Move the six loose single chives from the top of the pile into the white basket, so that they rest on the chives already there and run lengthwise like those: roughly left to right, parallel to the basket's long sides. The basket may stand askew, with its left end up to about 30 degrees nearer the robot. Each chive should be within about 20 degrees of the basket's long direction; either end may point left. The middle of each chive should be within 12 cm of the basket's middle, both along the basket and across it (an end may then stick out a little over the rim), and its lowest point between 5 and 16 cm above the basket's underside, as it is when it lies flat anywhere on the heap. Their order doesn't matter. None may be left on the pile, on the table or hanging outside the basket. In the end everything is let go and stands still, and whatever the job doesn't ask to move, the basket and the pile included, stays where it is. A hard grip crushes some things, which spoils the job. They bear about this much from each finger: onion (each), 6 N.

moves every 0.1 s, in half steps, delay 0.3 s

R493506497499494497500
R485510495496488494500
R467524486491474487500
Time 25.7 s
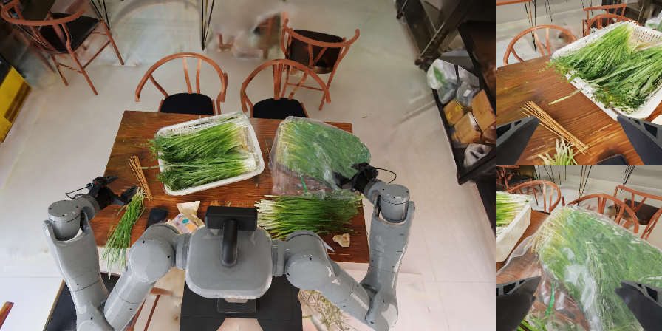C562 R596742380469557576593501538079e600736262 L395743363532559574591503459079e403738250

R453536482486464482500
R445546476483458479500e537434506
R439550474482454478500e538432518
R439550471480452477500
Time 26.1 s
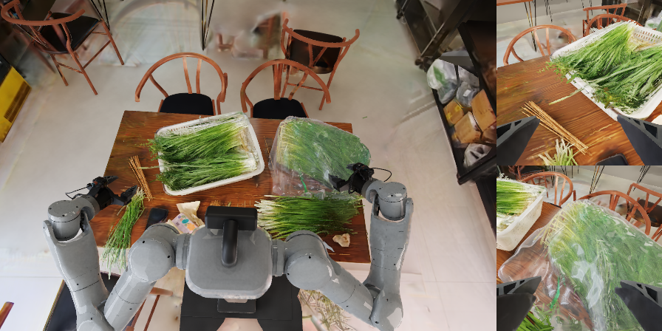C562 R591745378463562569587496550079e602732262 L395743363532559574591503459079e403738250

R437548475482450476500
R435548474482450476500
R436550472482450476500
R436548472482450476500
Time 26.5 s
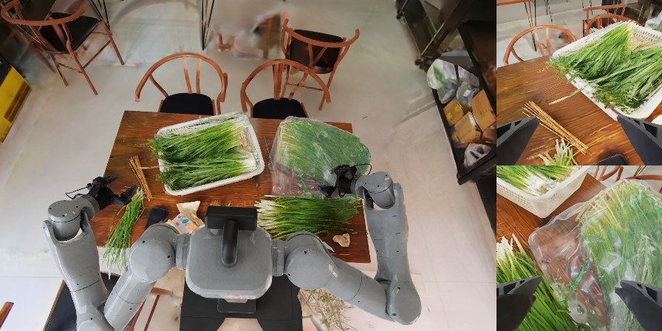C562 R578755373454577545561491579079e610718268 L395743363532559574591503459079e403738250

R437548470481450475500
R440544472482454478500
R446542474483456479500
R460532481489468486500
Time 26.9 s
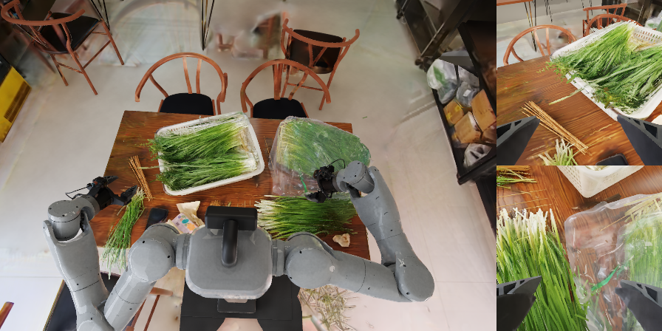C562 R567763368457587522533492594079e615709279 L395743363532559574591503459079e403738250

R474522485492480489500
R488512492495492496500
R495504496
hold
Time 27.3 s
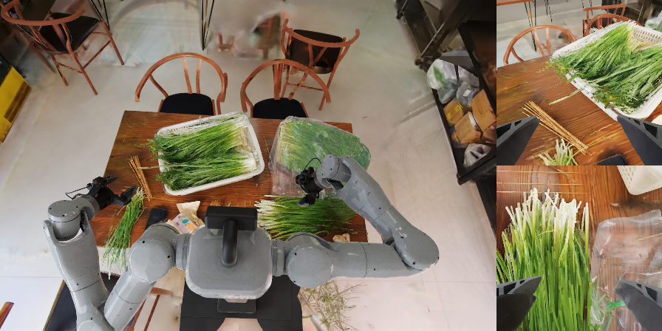C562 R558770364465593504507499600079e617698293 L395743363532559574591503459079e403738250

hold
hold
R499510484500500500460
R496518471500500500460
R493532444499500502460
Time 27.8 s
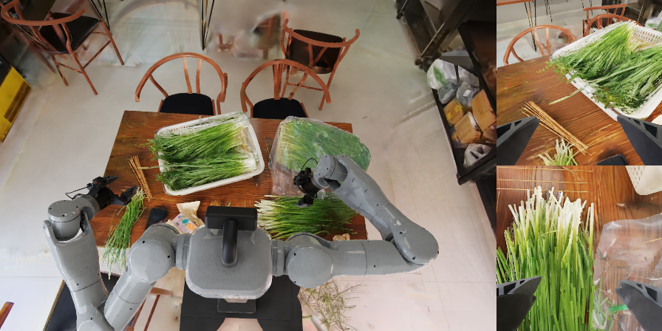C562 R557771364466594502505500600079e616697295 L395743363532559574591503459079e403738250

R491544425500500500470
R488550413497502501482
R486550412496502503494
R489538430
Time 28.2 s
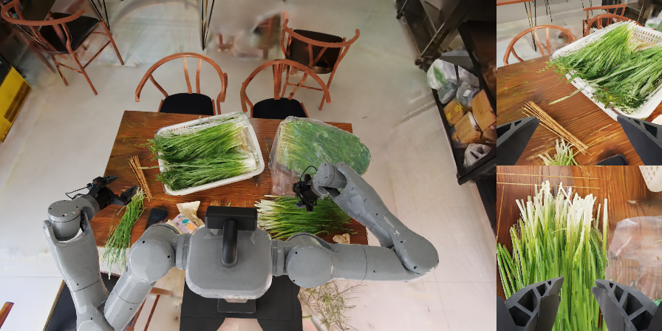C562 R556777355467594503505498600022e616703286 L395743363532559574591503459079e403738250

R490526451
R496512476
R498504490
hold
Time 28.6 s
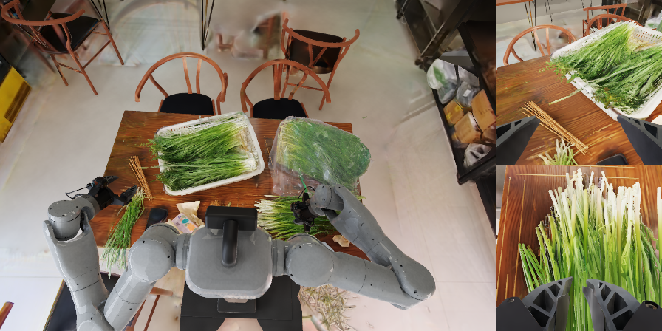C562 R555784342466594502505500600017e614709274 L395743363532559574591503459079e403738250

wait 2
R497510501
R497522501500504500500
R496526498
R496524498
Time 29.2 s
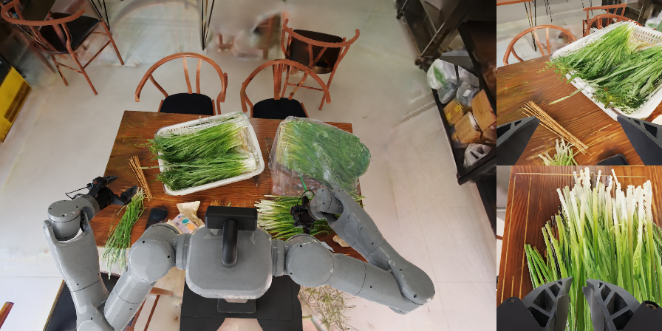C562 R554786340466594502506500600017e614710272 L395743363532559574591503459079e403738250

R495522497
R495520497
R496512498498500499491
R501504498498500499491
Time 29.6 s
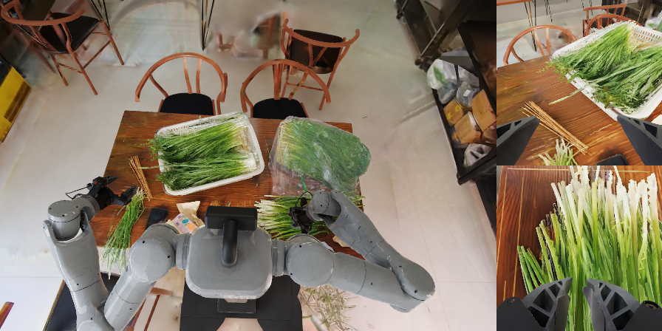C562 R553790341466594503507499600016e614709274 L395743363532559574591503459079e403738250

R502500501500502500495
hold
hold
hold
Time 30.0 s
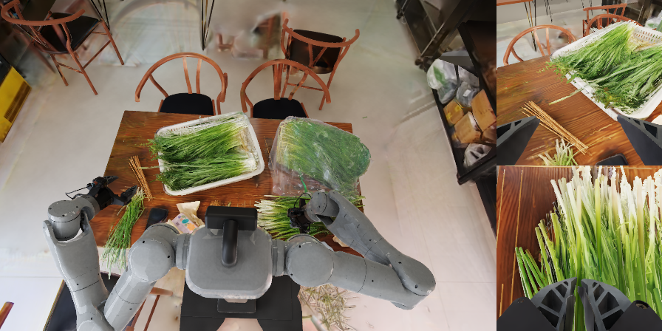C562 R553792340466594502507500600007e615709275 L395743363532559574591503459079e403738250

R501484503
R501468503
R499432511
R499406517
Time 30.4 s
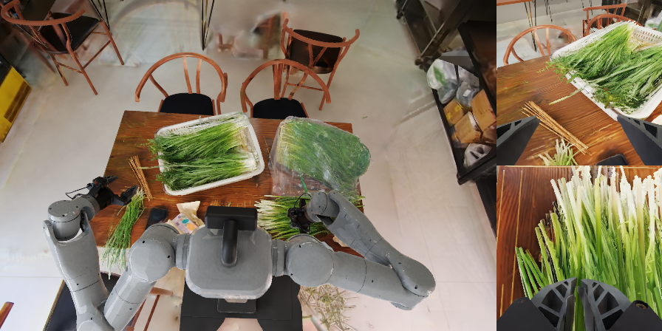C562 R553791340466594502508501600007e614709275 L395743363532559574591503459079e403738250

R500420522
R500444518
R501472507
R500490504
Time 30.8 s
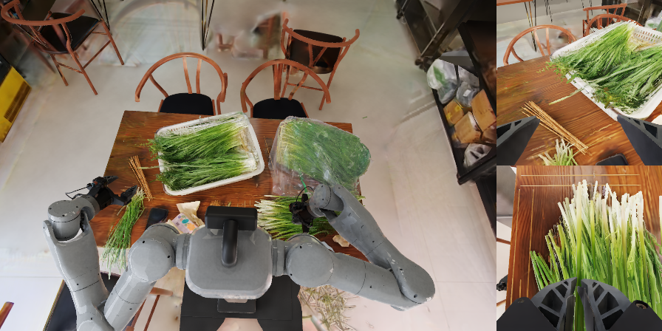C562 R553778341466594501508502600007e614710273 L395743363532559574591503459079e403738250

hold
hold
R486494511
R474490518
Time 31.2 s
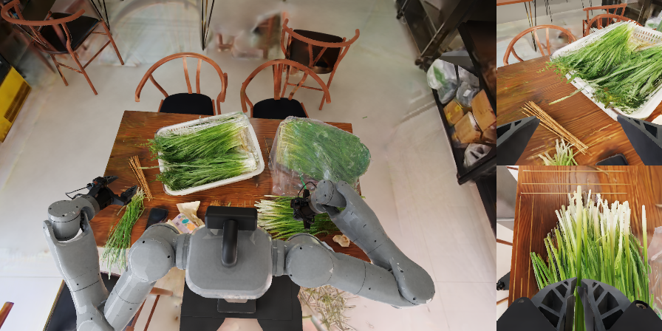C562 R553773342466594502508501600007e614709275 L395743363532559574591503459079e403738250

R446482539
R424474557
R413474572502496496500
R407476575501496494500
R403482578503490495500
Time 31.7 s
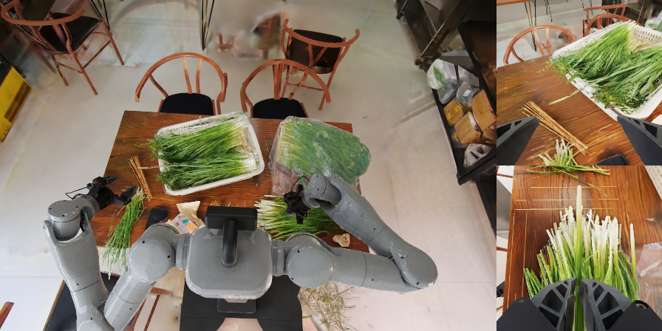C562 R542769350464593503509501600007e615700291 L395743363532559574591503459079e403738250

R397490577504482497500
R395498576503480499500
R393500577503482499500
R393502577503482499500
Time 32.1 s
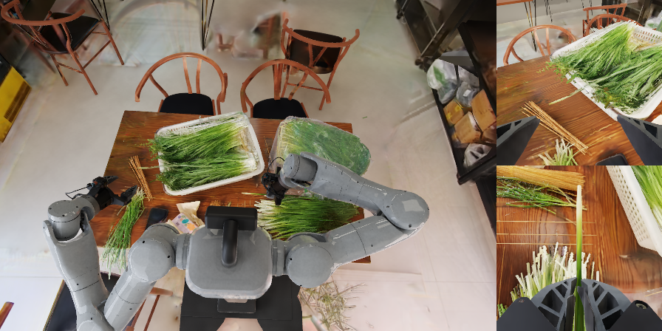C562 R524765364465594503505499600007e608684319 L395743363532559574591503459079e403738250

R390502578504482500500
R390502578503482499500e381486579
R388502578502482501500e373490568
R393504582504484500500
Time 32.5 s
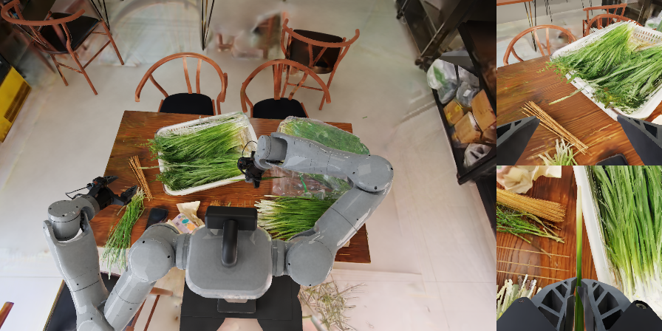C562 R500765382465594500491496600007e586678344 L395743363532559574591503459079e403738250

R396506579503484499500
R399508574503484499500
R403510569504486500500
R423520554503492499500
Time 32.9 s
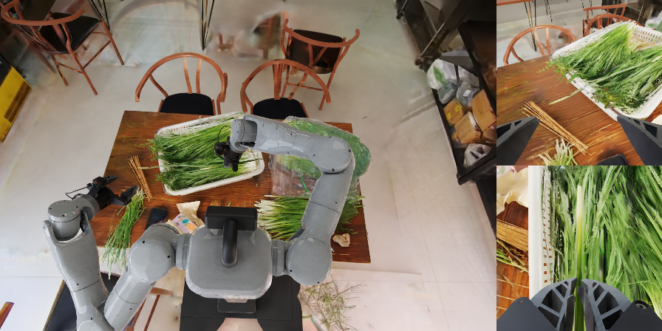C562 R481765396465594498480495598007e564678355 L395743363532559574591503459079e403738250

R443526541e410528504
R464530529e432520499
R475526524
R488518512500500500510
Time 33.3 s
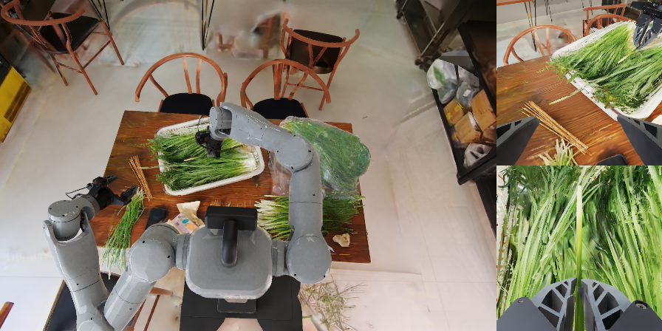C562 R463767408465594496472493596007e542684360 L395743363532559574591503459079e403738250

R495512502500498500510
R502506501500500500507
hold
Re495492497
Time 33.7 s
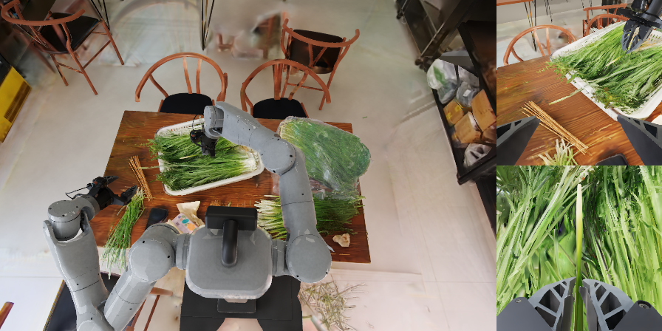C562 R459771412465594496471493596013e533688359 L395743363532559574591503459079e403738250

Re495492497
hold
hold
hold
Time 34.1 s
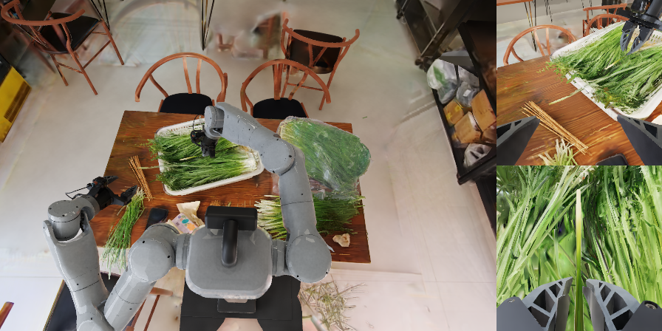C562 R459771412465593496472494596016e532688359 L395743363532559574591503459079e403738250

hold
hold
hold
hold
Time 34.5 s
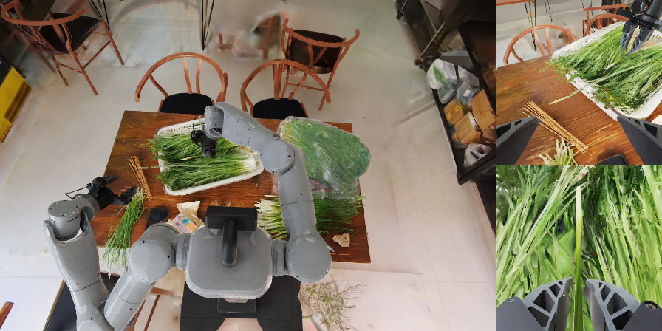C562 R459771412465594496472493596016e532687359 L395743363532559574591503459079e403738250

R513492491
R525482481
R563472461500504500500
R587466442500506500500
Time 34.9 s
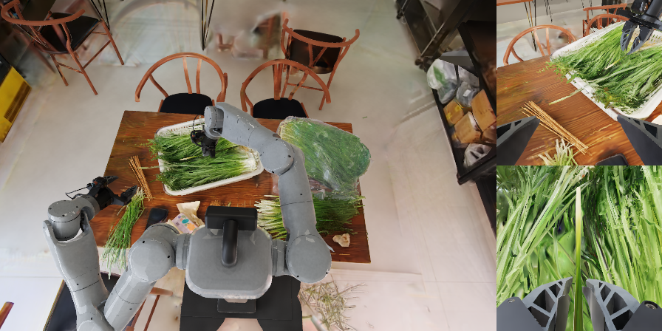C562 R459771411465594496471493596016e534686359 L395743363532559574591503459079e403738250

R608476425496510500500e625430470
R611486420496514500500e625446460
R623498419496516498500
R619496417496516500500
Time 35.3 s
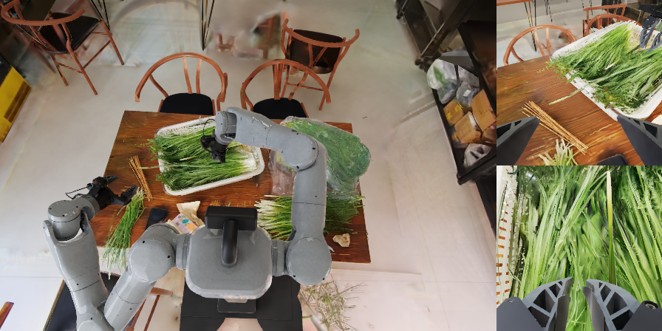C562 R472767402465594497475494597016e550677357 L395743363532559574591503459079e403738250

R620496415496518500500
R617496416496518500500
R617498416496516500500
R615498420496516500500
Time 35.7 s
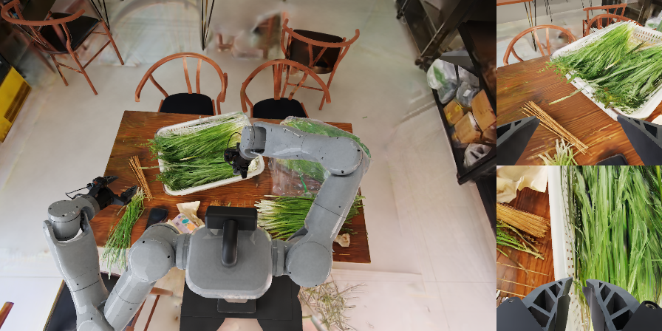C562 R499766384466594499487496599016e578669345 L395743363532559574591503459079e403738250

R615510420497516501500
R613520421497516501500e603556372
R607540420497510501500e590578370
R598554425498504504500
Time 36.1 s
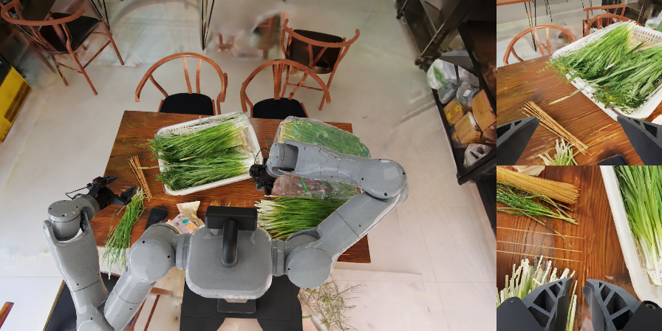C562 R523767367466594501498498600016e599672325 L395743363532559574591503459079e403738250

R587562428497504505500
R576562437497504505500
R539542459500504509500
R539534470500508504500e476602400
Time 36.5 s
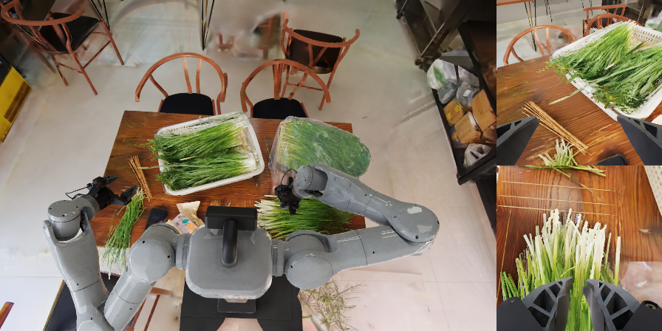C562 R544777353469595500500500600016e613687302 L395743363532559574591503459079e403738250

R518520480498506504500e487528452
R507506490
R504500497
hold
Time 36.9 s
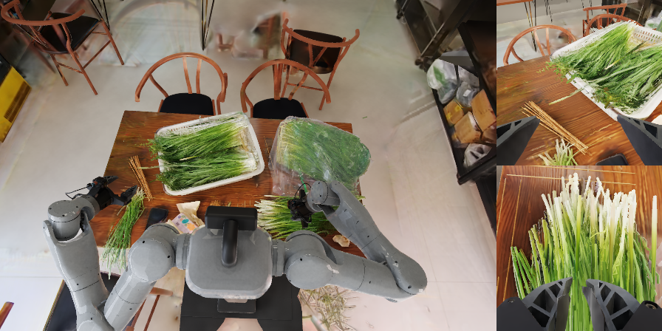C562 R553784346466594501501499600016e614716279 L395743363532559574591503459079e403738250

hold
hold
R496512498
R493524501
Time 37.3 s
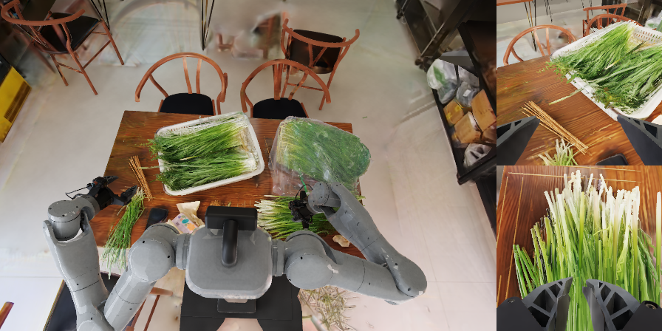C562 R553785345466594501502500600016e614716277 L395743363532559574591503459079e403738250

R492528498
R494524499498502499500
R494520499
R496518500
R498510499500500500490
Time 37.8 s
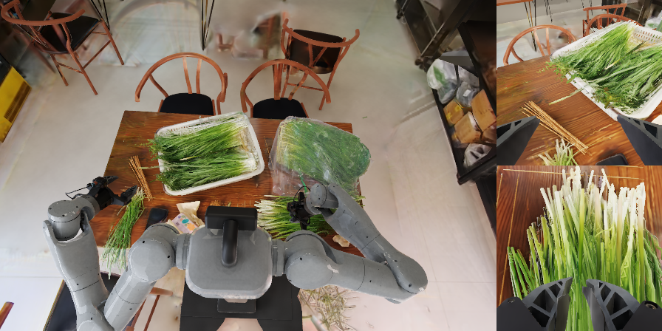C562 R552789345466594501502500600016e614715279 L395743363532559574591503459079e403738250

R501504498500500500490
R502500501500500500495
Re503492504
hold
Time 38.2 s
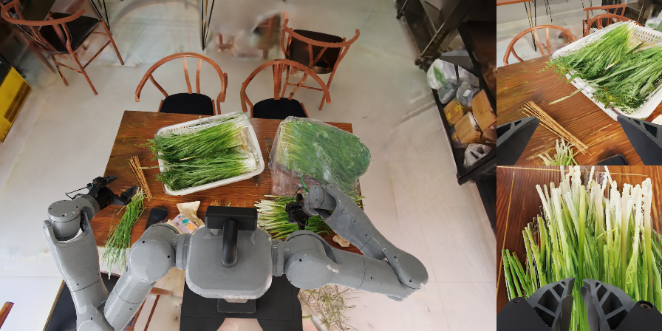C562 R551792345466594501503500600008e614714281 L395743363532559574591503459079e403738250

hold
R500484500
R500468500
R499434502
